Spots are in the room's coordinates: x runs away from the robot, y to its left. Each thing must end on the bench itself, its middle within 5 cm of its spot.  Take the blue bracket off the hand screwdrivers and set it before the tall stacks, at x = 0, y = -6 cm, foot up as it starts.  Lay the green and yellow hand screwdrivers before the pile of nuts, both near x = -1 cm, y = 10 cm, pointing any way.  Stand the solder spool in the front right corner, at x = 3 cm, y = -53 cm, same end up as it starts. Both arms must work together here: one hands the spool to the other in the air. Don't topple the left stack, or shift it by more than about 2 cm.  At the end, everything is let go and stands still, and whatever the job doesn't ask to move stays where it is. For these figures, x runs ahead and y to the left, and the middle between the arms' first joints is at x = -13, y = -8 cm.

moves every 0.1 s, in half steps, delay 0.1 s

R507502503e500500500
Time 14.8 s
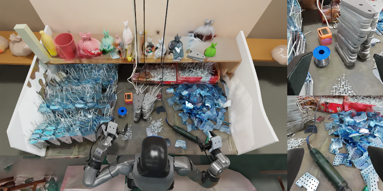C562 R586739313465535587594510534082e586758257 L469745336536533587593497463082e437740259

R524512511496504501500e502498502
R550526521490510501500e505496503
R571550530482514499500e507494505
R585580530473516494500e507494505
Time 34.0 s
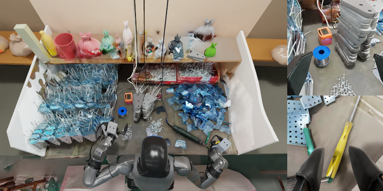C562 R617776311536573557565525428032e582763257 L469745336536533587593496463082e437740259

R502532502500534500500e475526506
R504532501500536498500
R504524499500526498500
R504522499500520498500
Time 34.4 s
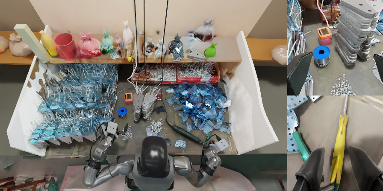C562 R617782311547573550549525416032e577768259 L469745336536533587593496463082e437740259

R506526499500520498500
R506532501500522498500
R504522501498516498500
R502512502498506498500
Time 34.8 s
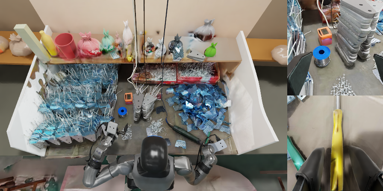C562 R617786312553573544538526411032e574771261 L469745336536533587593496463082e437740259

R500506500
R498504498
R498504500
R496504501498500500468
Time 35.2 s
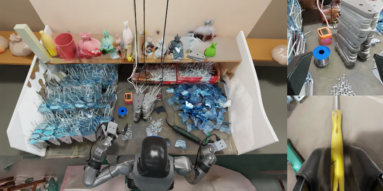C562 R618787312554573543537525410032e574771262 L469745336536533587593496463082e437740259

R498504498498500500468
R496504501498500500483
R496504501500500500486
R496502501500500500486
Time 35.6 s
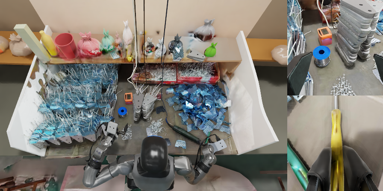C562 R618787312554573542536525410014e574771262 L469745336536533587593496463082e437740259

R496502503500500500486
R499502496498494500490
R503502492498490500490
R508500485500480500490
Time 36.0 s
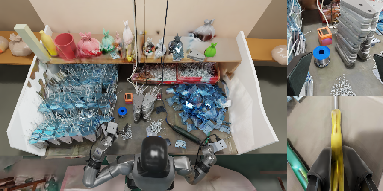C562 R618787311553573543537525411014e574771261 L469745336536533587593496463082e437740259

R511498478500476500490
R511496476500474500490
R508466485500480498490
R505438493500486498490
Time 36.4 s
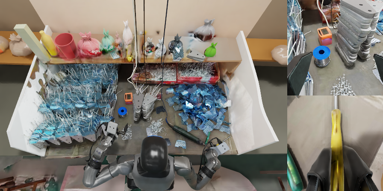C562 R620786307547573549549524416014e577766255 L469745336536533587593496463082e437740259

R498430502502476500490
R496442501502466502490
R496454501503460504490
R496458501503458504490
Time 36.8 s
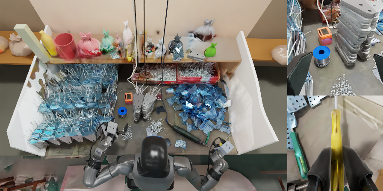C562 R620775307538573557563524426014e583759252 L469745336536533587593496463082e437740259

R500462498500460500490e524436474
R503462493500460500490e520426469
R504458499502460500490
R507454505506460499490
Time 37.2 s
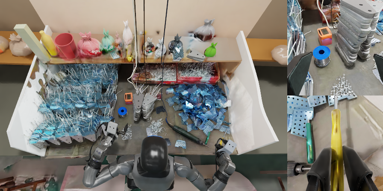C562 R619769306520575564580525446014e587747248 L469745336536533587593496463082e437740259

R508454503506462497490
R508454501506462497490
R510466501505476495490
R510478502505490495490
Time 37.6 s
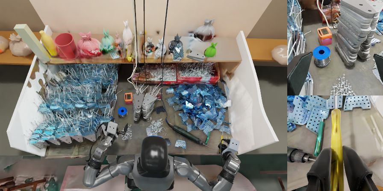C562 R619763306503574567591526467014e589736247 L469745336536533587593496463082e437740259

R510488501
R510492499
R510494499
R510494497
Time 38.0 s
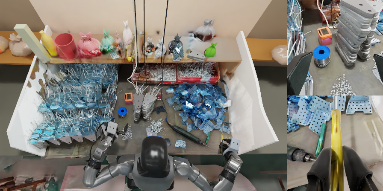C562 R620761307501573568592527471014e589735247 L469745336536533587593496463082e437740259

R510494497
R510494497
R510494497
R510494497
R508496497
R506496499
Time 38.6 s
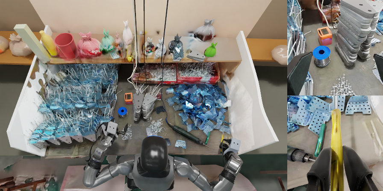C562 R620761306501573568592526470014e590735247 L469745336536533587593496463082e437740259

R506496499
R506496497
R506496497
R506496497
R506496499
R506496499
R504498497
R504498499
R504498499
R504498499
R504498499
R504498499
R504498499
R491502505500496502490e500504502
R453516525501482510490e503514508
R396532548503462522490e506528515
R335542561503440534490e508542525
R284540556502422544490e507552535
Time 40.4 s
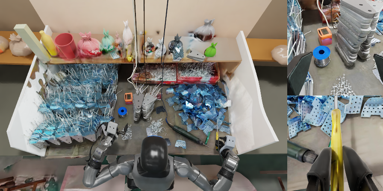C562 R610763313487570570593532485015e590738249 L469745336536533587593496463082e437740259

R252530534500408544490e506554544
R240516502500398542490e505552550
R248500466502394538490e502548554
R276490434499398533490e500542555
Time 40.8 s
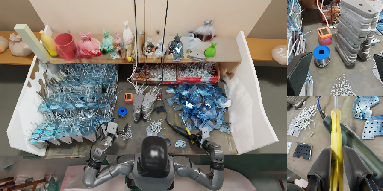C562 R571766320437558551577553536015e591747257 L469745336536533587593496463082e437740259

R317486414498408525490e499534551
R366488413496424517490e498524543
R415494432496448511490e498514527
R458500460495472507490e498508512
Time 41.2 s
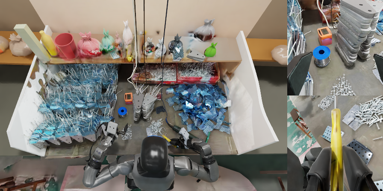C562 R543764311413548513543559569015e592753266 L469745336536533587593496463082e437740259

R481502479495488505490
R490500489496494503490
R493500493
R493500493
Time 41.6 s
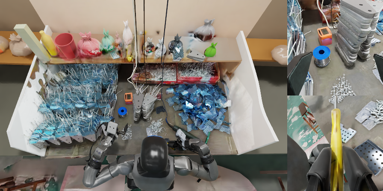C562 R540764308412547506537560571015e591754267 L469745336536533587593496463082e437740259

R493500493
R493500493
R493500493
R495500495
R497500496
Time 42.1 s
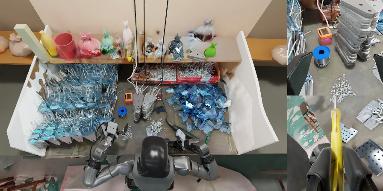C562 R540764307412547505536561571015e591754267 L469745336536533587593496463082e437740259

hold
hold
R488502500502498500490
R476506500506494497490
R467508497505492495490
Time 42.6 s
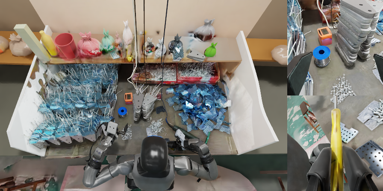C562 R539764307412547505536560572015e591754268 L469745336536533587593496463082e437740259

R467510493503492495490e507488519
R467510493503492495490e509484519
R465506495506492497490
R463504497506492497490
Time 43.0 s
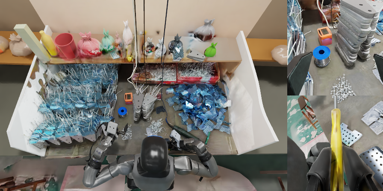C562 R533766307414551502535556575015e592753272 L469745336536533587593496463082e437740259

R477504495502494498490
R477506495502494498490
R473508496504494497490
R467508497506492497490
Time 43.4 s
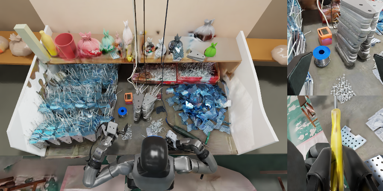C562 R528767307415552501533553578015e592754277 L469745336536533587593496463082e437740259

R465508495505492495490
R465508495505492495490
R464508491503490495490
R466510491502492498490
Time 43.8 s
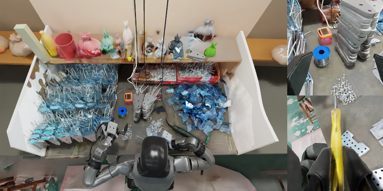C562 R522768307417556499531547583015e590755284 L469745336536533587593496463082e437740259

R471508492502492498490
R471508496503494495490
R469508498505492495490
R467510495503492495490
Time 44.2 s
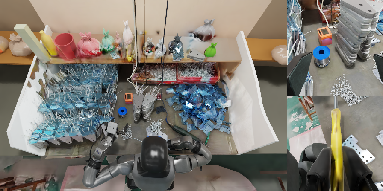C562 R517769306418558497528543586015e587757290 L469745336536533587593496463082e437740259

R467512495503492495490
R467512495503492493490
R467510497505492493490
R469512496505492493490
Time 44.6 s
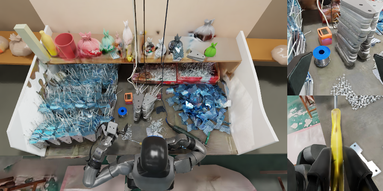C562 R511770306420560495525540588015e582758297 L469745336536533587593496463082e437740259

R473510496503494495490e478496530
R473510496505494495490e476494530
R470508500507494495490
R466508501507494495490
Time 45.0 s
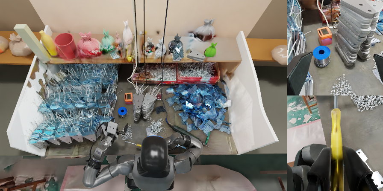C562 R506772305423563493522536591015e577758303 L469745336536533587593496463082e437740259

R468510503507494495490
R468510501507492495490
R468508503509492495490
R468508505509492493490
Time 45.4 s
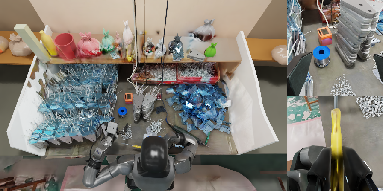C562 R500774304425565492518533593015e571759308 L469745336536533587593496463082e437740259

R472508504507494495490
R472510504507494495490
R470508504509494495490
R468508505511494494490
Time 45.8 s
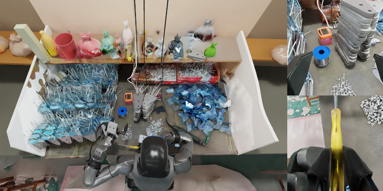C562 R495775304428568490515529594015e564759311 L469745336536533587593496463082e437740259

R468508503511494494490
R468508505511494494490
R466508505509492495490
R466508505509492495490
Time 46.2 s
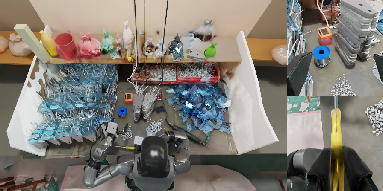C562 R489777304431571490512525596015e557758314 L469745336536533587593496463082e437740259

R472506504510494497490
R479512505508496499490
R482518505508496499490
R481522505508496499490
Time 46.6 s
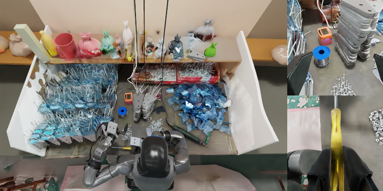C562 R485780304433574490509521597015e552758315 L469745336536533587593496463082e437740259

R480518503506496499490
R486520504
R490522503
R492524503
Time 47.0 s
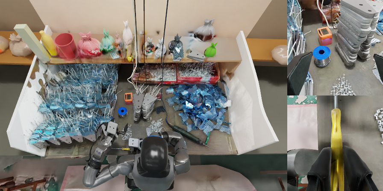C562 R483785304435575490507520598015e551759314 L469745336536533587593496463082e437740259

R493516505505500503490
R495504505505500503490
R497500507
R499500504
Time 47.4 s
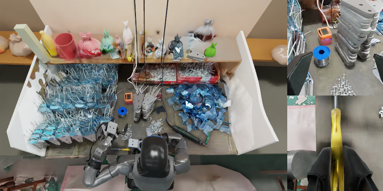C562 R482787304434574490507520598015e551760313 L469745336536533587593496463082e437740259

R499500504
R501500506504500499514
R501500504504500499509
R499498504504500501506
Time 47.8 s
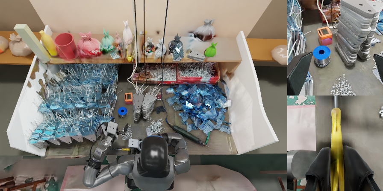C562 R482787304434574489507520598020e551760313 L469745336536533587593496463082e437740259

R499498506
R499498506
R499498504
R507456507
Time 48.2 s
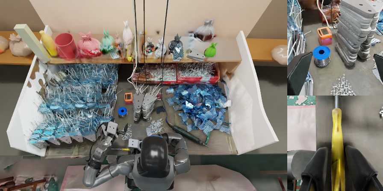C562 R482787304433574490507520598023e552760313 L469745336536533587593496463082e437740259

R517414508504502501500
R539392518502510516500
R557398530504520528500
R569406542507526533508
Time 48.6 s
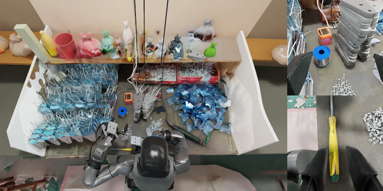C562 R488776307431572494512519597023e555757314 L469745336536533587593496463082e437740259

R565406541508526537508
R565408543510528539505
R565406543510528539500
R566404547512528539500e588474440
